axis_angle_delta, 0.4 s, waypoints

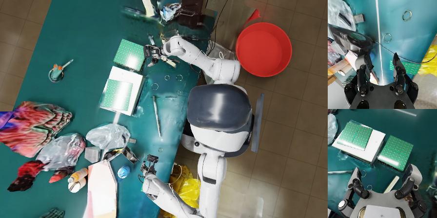R 455 -343 250, 78 21 -60, 27 -96 2, 121. L 330 383 168, 26 -25 -93, -94 14 -30, 56. Camera 263 71 1505, 2 -7 -100, -99 -17 0

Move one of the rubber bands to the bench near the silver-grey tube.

left position: -2.1 -1.3 -3.7; rotation: 0.60 0.10 -0.80 21.8; gripper: 5.5
